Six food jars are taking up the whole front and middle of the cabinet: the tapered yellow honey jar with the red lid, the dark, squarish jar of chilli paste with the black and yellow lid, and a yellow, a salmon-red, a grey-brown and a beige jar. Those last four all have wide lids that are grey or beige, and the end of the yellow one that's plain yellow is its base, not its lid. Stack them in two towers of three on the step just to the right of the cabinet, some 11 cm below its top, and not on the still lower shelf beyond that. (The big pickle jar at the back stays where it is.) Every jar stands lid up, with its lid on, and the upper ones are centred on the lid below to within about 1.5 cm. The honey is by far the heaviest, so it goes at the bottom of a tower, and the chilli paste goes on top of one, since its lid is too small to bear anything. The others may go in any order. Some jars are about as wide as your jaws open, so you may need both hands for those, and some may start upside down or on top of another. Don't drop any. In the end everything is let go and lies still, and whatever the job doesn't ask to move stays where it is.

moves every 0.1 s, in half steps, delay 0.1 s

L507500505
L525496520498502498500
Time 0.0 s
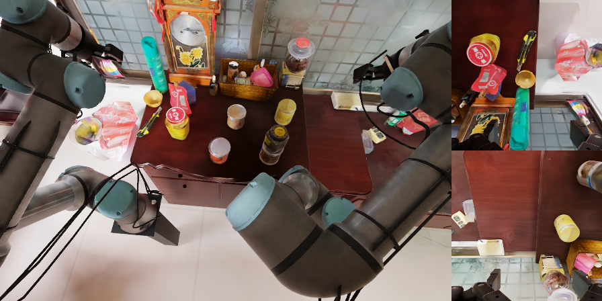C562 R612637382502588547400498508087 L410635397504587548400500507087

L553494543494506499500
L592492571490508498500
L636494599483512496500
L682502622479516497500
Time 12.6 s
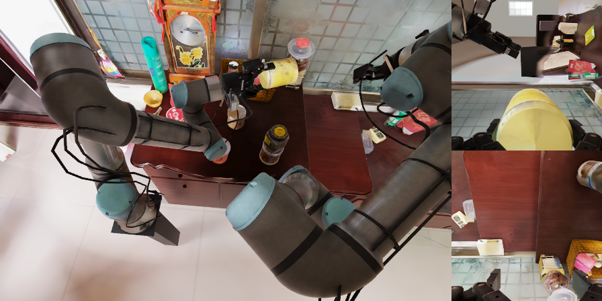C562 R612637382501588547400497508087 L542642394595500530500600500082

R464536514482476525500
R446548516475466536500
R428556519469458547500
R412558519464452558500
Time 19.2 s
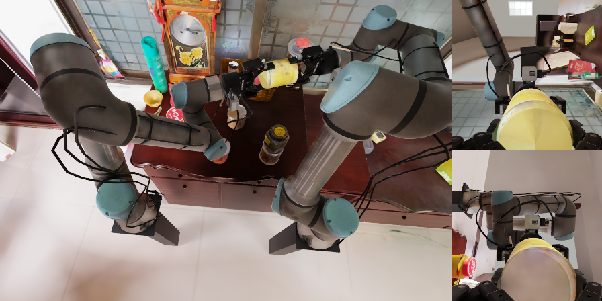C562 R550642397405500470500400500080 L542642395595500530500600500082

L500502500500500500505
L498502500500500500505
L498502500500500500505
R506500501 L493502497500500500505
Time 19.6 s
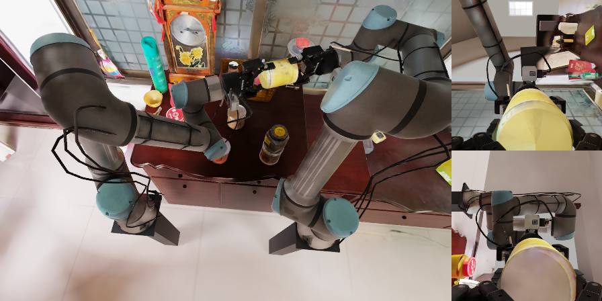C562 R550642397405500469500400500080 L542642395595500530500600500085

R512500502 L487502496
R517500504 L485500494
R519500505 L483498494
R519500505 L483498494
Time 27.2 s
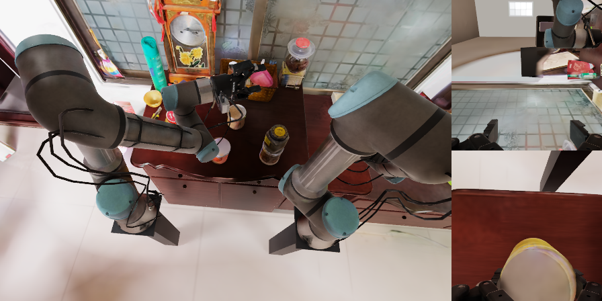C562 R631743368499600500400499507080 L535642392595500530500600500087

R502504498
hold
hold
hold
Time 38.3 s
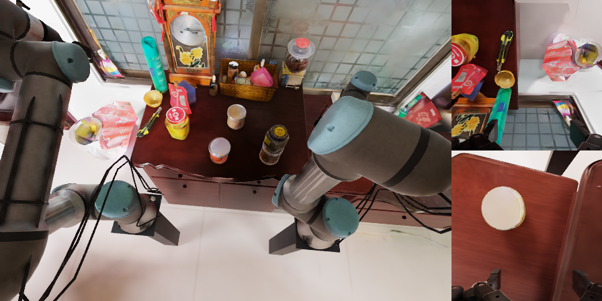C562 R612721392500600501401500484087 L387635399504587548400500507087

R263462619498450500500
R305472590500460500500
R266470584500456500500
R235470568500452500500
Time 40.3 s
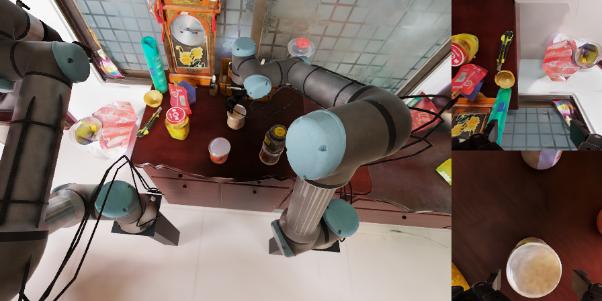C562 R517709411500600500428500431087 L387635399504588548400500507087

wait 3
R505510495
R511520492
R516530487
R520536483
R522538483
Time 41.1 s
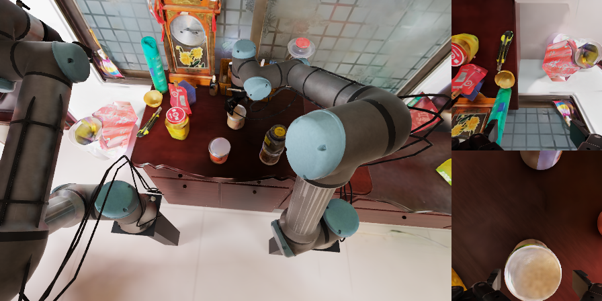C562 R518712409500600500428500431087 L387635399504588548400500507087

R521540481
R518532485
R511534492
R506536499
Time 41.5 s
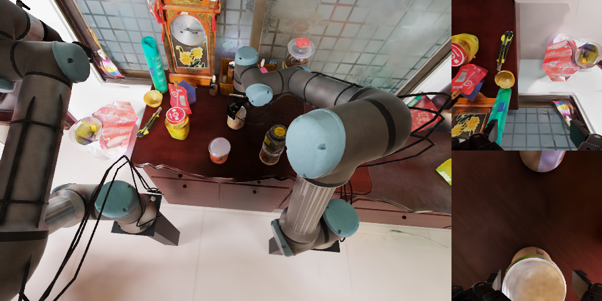C562 R520716407500600500428500431087 L387635399504588548400500507087

R501540504
R497546507
R497540507
R497534505
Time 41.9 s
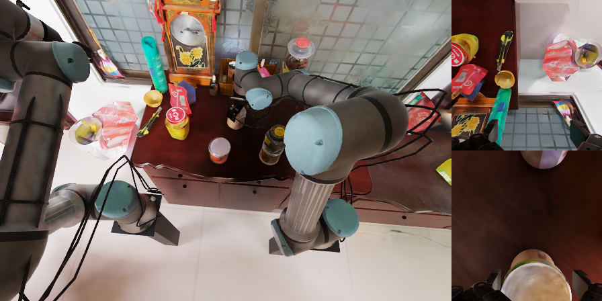C562 R520721408500600500428500431087 L387635399504588548400500507087

R497526505
R496520503
R498514500500500500493
R498508500500500500493
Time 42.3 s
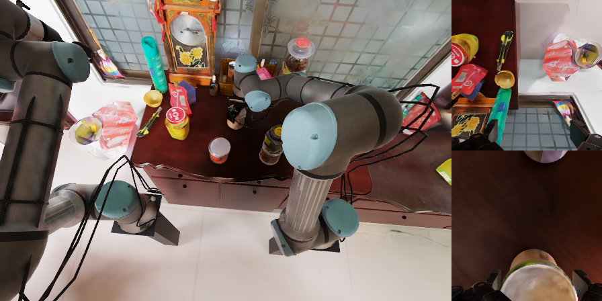C562 R520724408500600500428500431087 L387635399504588548400500507087

R500504500500500500487
R500502500500500500487
R500500500500500500460
R500500500500500500460
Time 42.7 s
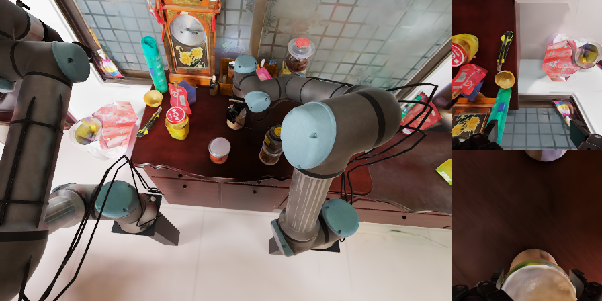C562 R519725408500600500428500431081 L387635399504588548400500507087

R500488500500500500460
R500478498
R500452498
R500428500
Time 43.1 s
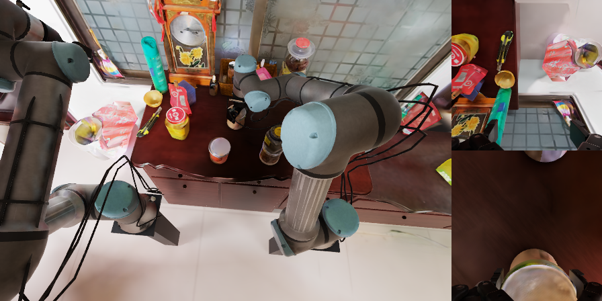C562 R520724408500600500427500431081 L387635399504588548400500507087

R500428502
R500434502
R500454502
R500470500
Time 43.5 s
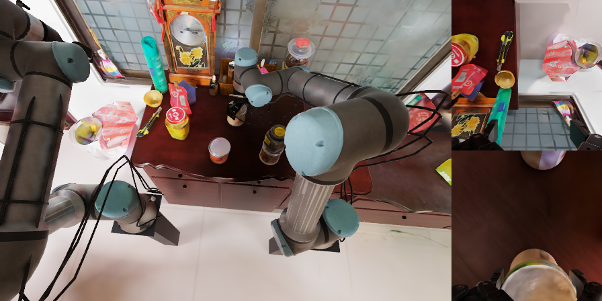C562 R520716408500600500427500431081 L387635399504588548400500507087

R500482500
R500488500
R500492502
R500494502
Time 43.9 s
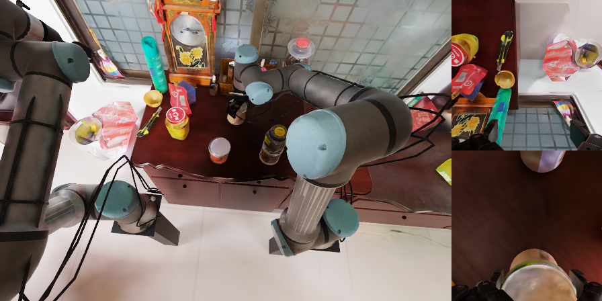C562 R520714408500600500427500431081 L387635399504588548400500507087

R500496502
hold
hold
hold
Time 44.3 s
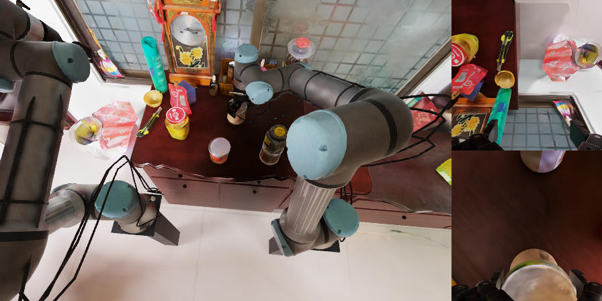C562 R520714408500600500428500431081 L387635399504588548400500507087

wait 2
R510500502
R540500508500506500490
R585498513500514500490
R640498517500522500490
R696498515500530500490
R746500505498538500490
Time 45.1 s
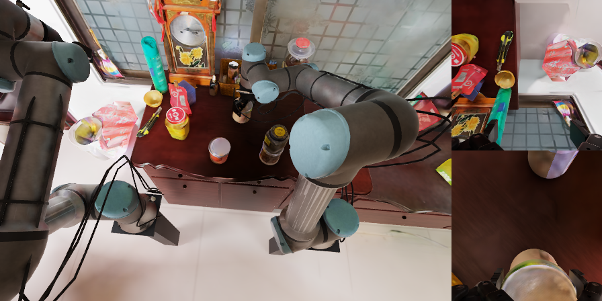C562 R531713410500600500423500436081 L387635399504588548400500507087

R702500500498532500490
R726502482498536500490
R747506461500542500490
R701506462500534500490
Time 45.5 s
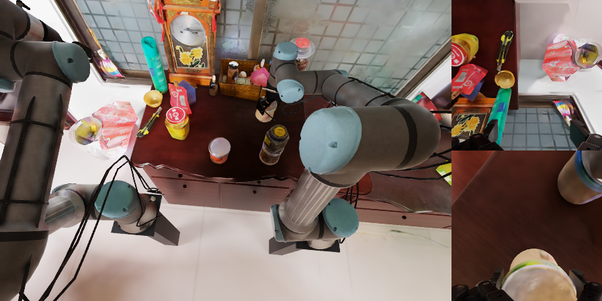C562 R558713410500600500415500448081 L387635399504588548400500507087

R726510440500540500490
R738514414500544500490
R689512425500536500490
R701516401500542500490
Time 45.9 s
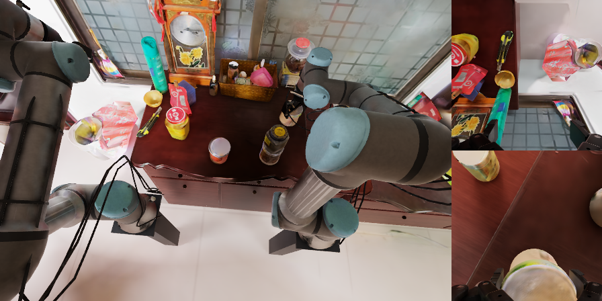C562 R586714403500600500407500463081 L387635399504588548400500507087

R700520379498546500490
R705526356498550500490
R696530337498552500490
R673534332500552500490
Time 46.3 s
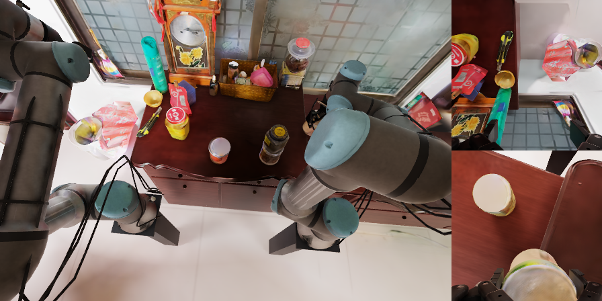C562 R610716389500600500402500481081 L387635399504588548400500507087

R644534339500548500490
R611532354500542500490
R583528378500534500490
R555522411500526500490
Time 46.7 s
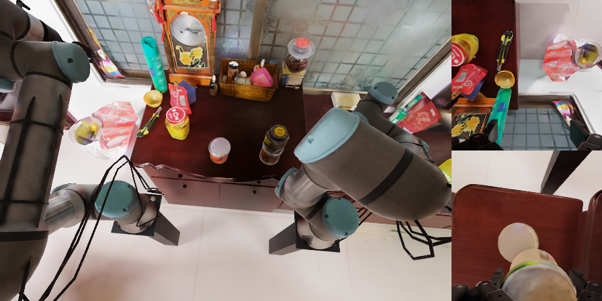C562 R626719372500600500400500498081 L387635399504588548400500507087

R534516442500516500490
R517510467500510500490
R508506483
R503504491
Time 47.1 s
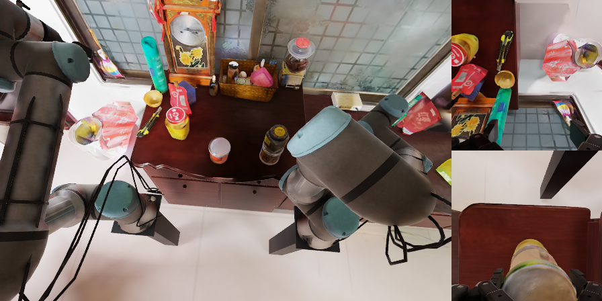C562 R631721364500600500400500507081 L387635399504588548400500507087

R499504496
R499502496
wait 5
R498502500
R500504502
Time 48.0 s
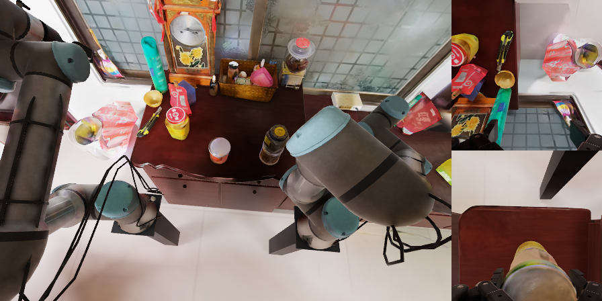C562 R632722363500600500400500508081 L387635399504588548400500507087

R500506502
R500508502
R500510502
R500510500
R500510500
R500508500
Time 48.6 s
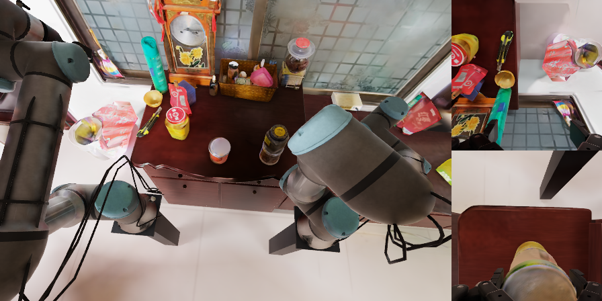C562 R632723363500600500400500508081 L387635399504588548400500507087

R500508500
R500508502
R500510502
R500510502
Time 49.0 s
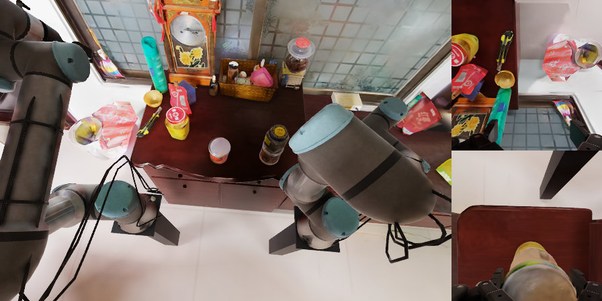C562 R632724363500600500400500508081 L387635399504588548400500507087

R500510502
R500510500
R500508500
R500508500
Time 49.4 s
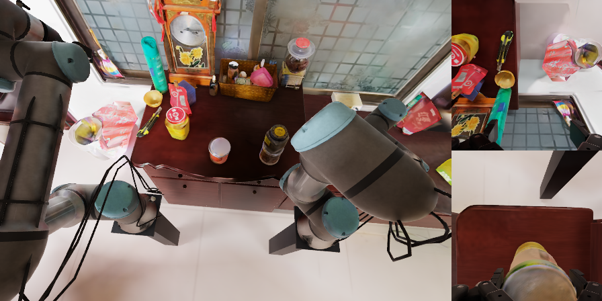C562 R632725363500600500400500508081 L387635399504588548400500507087

R500500500
hold
R498498500
R498496498
R498494500
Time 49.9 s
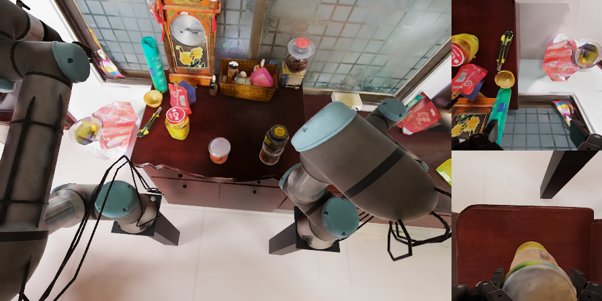C562 R632725363500600500400500508081 L387635399504588548400500507087

R500494500
R500494502
R502496502
hold
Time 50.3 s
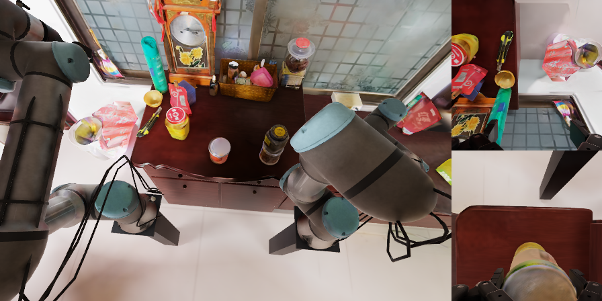C562 R631725363500600500400500508081 L387635399504588548400500507087

R502498502500500500514
R502496502500500500506
R502496502500500500506
R500496502500500500506
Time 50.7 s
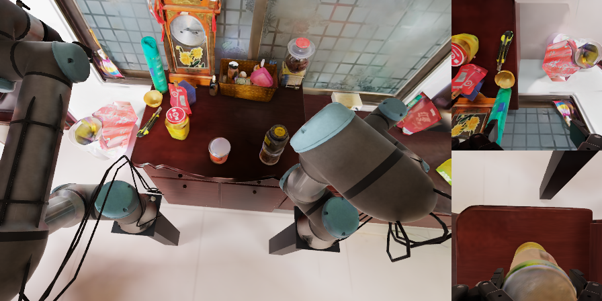C562 R632724363500600500400500508081 L387635399504588548400500507087

R500474500500500500506
R500452500
R498410500
R498374500
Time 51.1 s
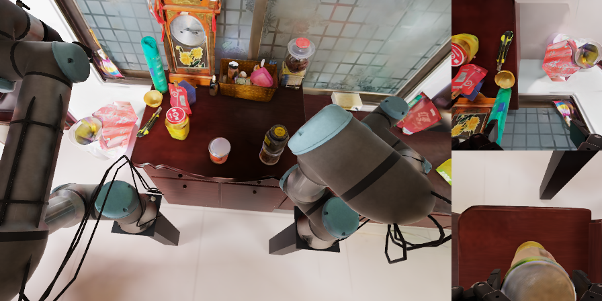C562 R632722363500600500400500508087 L387635399504588548400500507087

R498346498
R498330498
R495320497
R495316497
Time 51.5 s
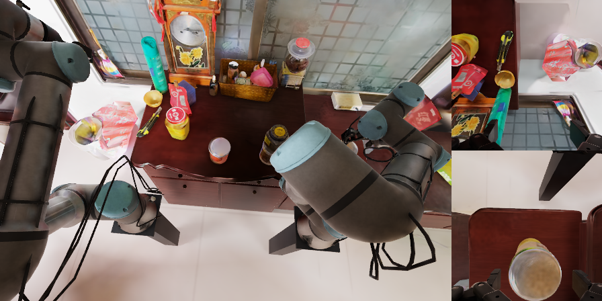C562 R632702363500600500400500508087 L387635399504588548400500507087

R495360497
R498396498
R498430498
R498458498
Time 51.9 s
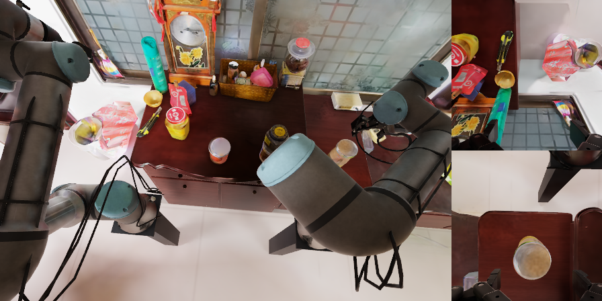C562 R632687363500600500400500508087 L387635399504588548400500507087

R498476500
R498488500
R500494500
hold
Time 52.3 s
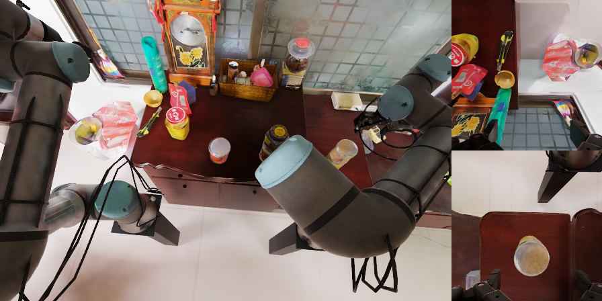C562 R632682363500600500400500508087 L387635399504588548400500507087

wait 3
R492502503500498500500
R472500514500494500500
R440498529500486500500
R402494545500478500500
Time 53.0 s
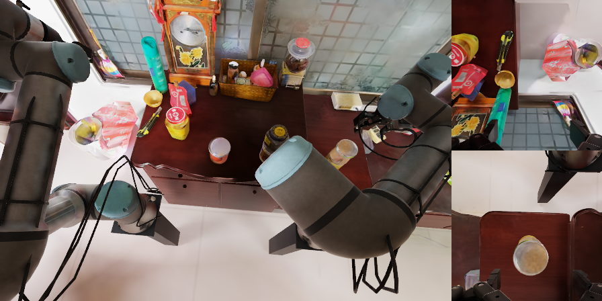C562 R631682364500600500400500507087 L387635399504588548400500507087

R361492557500468500500
R321488559500460500500
R288488554500454500500
R264488542500450500500
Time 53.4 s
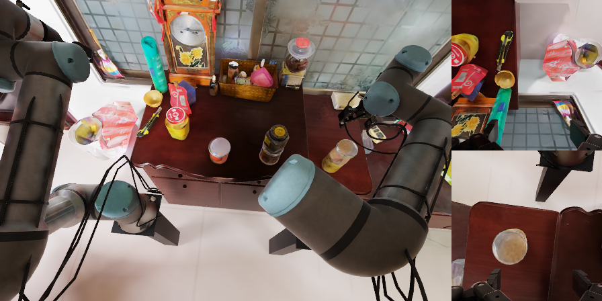C562 R616681370500600500400500495087 L387635399504588548400500507087

R246486522500448500500
R243486500500446500500
R250486479500448500500
R267488460498452500500
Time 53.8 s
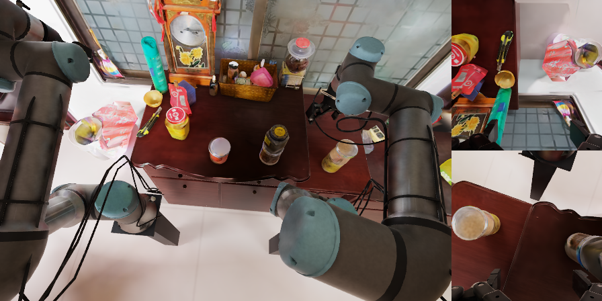C562 R583679374500600500404500471087 L387635399504588548400500507087

R294490450498456500500
R332492448498464500500
R376494456500472500500
R421496470500482500500
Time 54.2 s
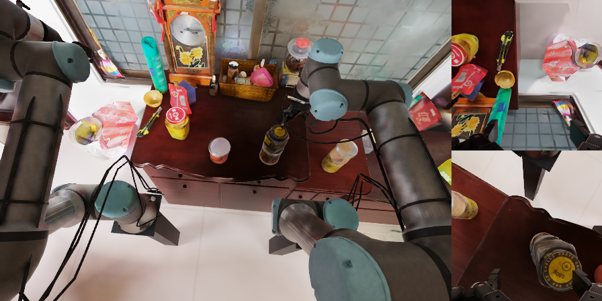C562 R561678369500600500410500456087 L387635399504588548400500507087

R455498481500490500500
R476500489
R489500496
R496502499
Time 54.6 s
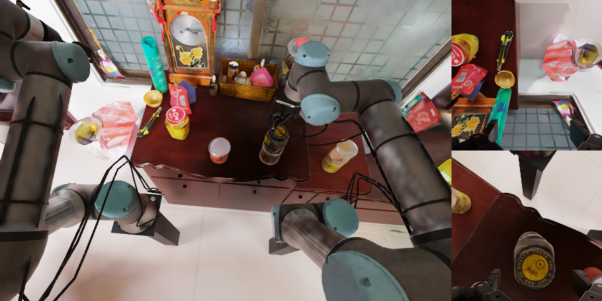C562 R554677366500600500413500451087 L387635399504588548400500507087

R498502500
hold
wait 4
R500512500500500500490
R500524500500500500490
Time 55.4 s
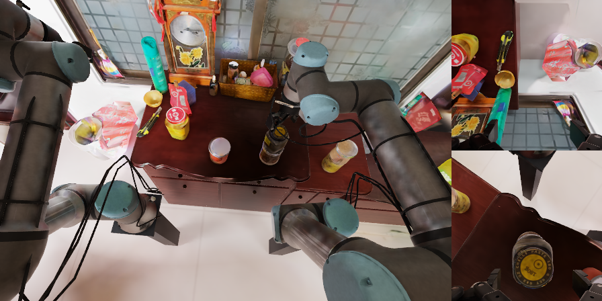C562 R553678366500600500413500451087 L387635399504588548400500507087

R500536500500500500490
R500544500
R500548502
R500542502
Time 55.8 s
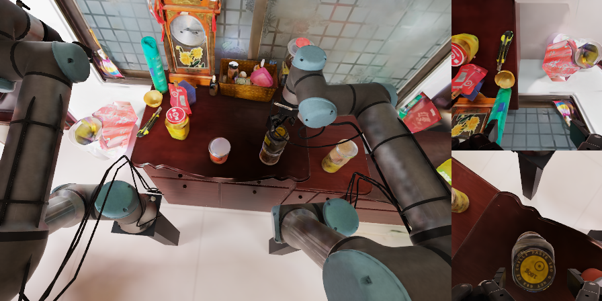C562 R553682366500600500413500451077 L387635399504588548400500507087

R500542500500500500494
R502542500500500500494
R502538498500500500494
R502534498
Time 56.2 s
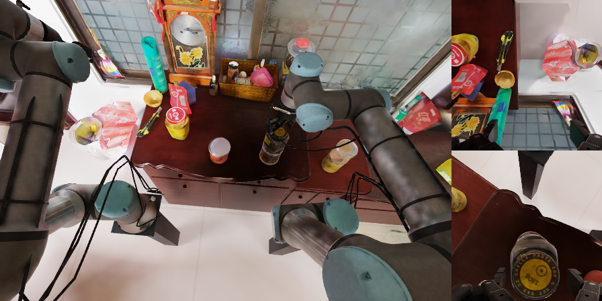C562 R553686367500600500413500451074 L387635399504588548400500507087

R502526500500500500492
R502520500500500500494
R500514500500500500489
R500508500500500500489
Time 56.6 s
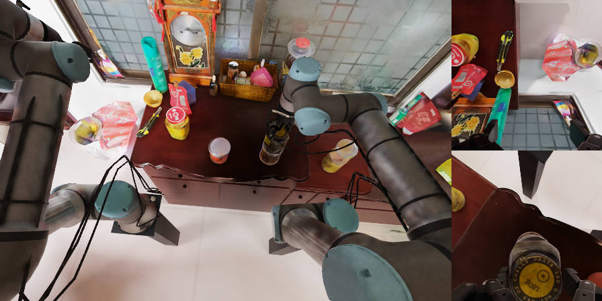C562 R553690366500600500413500451066 L387635399504588548400500507087

R500504500500500500488
R500502498500500500489
R500500498498500500473
R502500498498500500474
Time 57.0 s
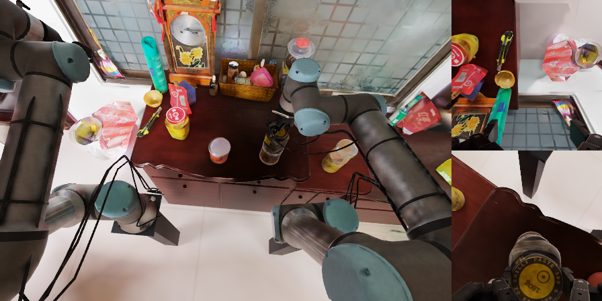C562 R553690367500600500413500451061 L387635399504588548400500507087

R502490498498500498474
R500478498
R500438498
R500400500
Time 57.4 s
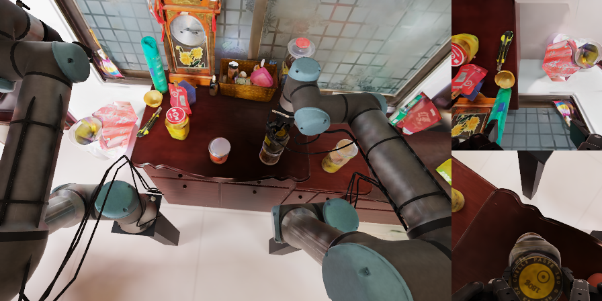C562 R553689366500600499413500451061 L387635399504588548400500507087

R500402500
R500412500
R500440498
R500464498
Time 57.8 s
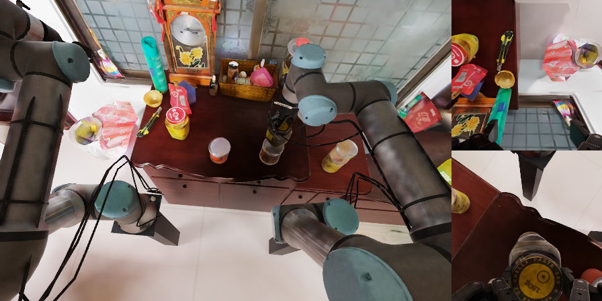C562 R553678367500600499413500451061 L387635399504588548400500507087

R500480498
R500488500
R500492500
R500494500
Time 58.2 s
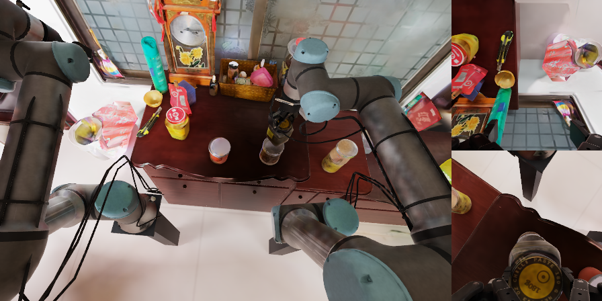C562 R553676366500600499413500451061 L387635399504588548400500507087

hold
hold
hold
hold
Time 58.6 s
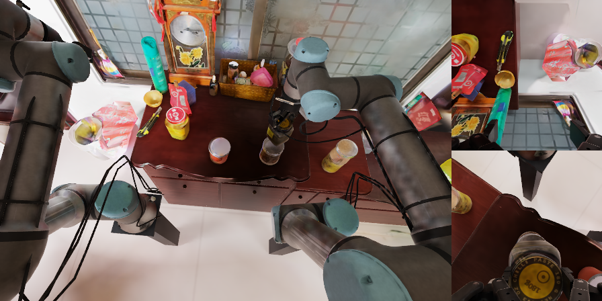C562 R553675366500600499413500451061 L387635399504588548400500507087

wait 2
R509504503500502502490
R528510514500506502490
R561518529500514500490
R602526545500522500490
R644536555500532500490
R683544557500540500490
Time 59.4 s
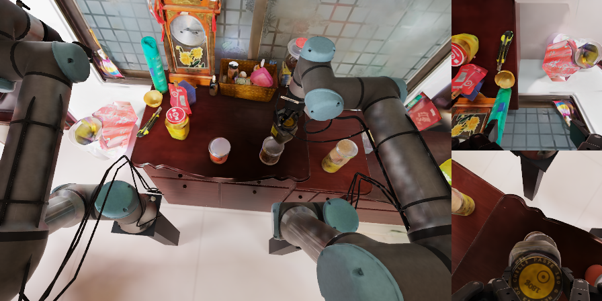C562 R559676369500600500410500455061 L387635399504588548400500507087

R718552550500546500490
R742556536500550500490
R757560516500552500490
R699546504500540500490
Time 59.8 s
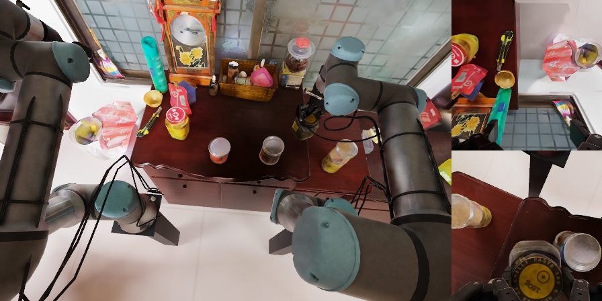C562 R587683376500600500403500475061 L387635399504588548400500507087

R698546486500540500490
R692546469500540500490
R693546455500540500490
R682544446500540500490
